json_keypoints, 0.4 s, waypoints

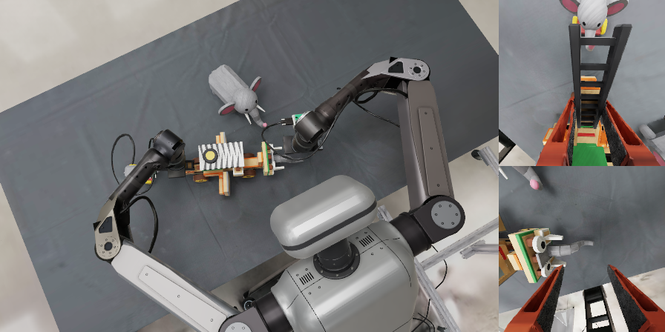R 321 -127 169, 2 -1 -100, -41 -91 0, 62. L 474 209 116, 3 7 -100, 91 -41 0, 31. Camera 151 139 1281, 18 -10 -98, -49 -87 0
{"right": {"points": [318.5, -126.2, 289.2, 338.0, -89.8, 169.4, 304.5, -164.2, 169.1]}, "left": {"points": [470.6, 200.9, 235.4, 497.8, 198.8, 115.7, 451.1, 219.9, 115.7]}}

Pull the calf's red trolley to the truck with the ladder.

{"right": {"points": [318.3, -126.2, 289.2, 337.8, -89.6, 169.4, 304.2, -164.5, 169.1]}, "left": {"points": [469.6, 213.5, 231.8, 491.7, 217.5, 111.8, 450.1, 236.0, 113.4]}}
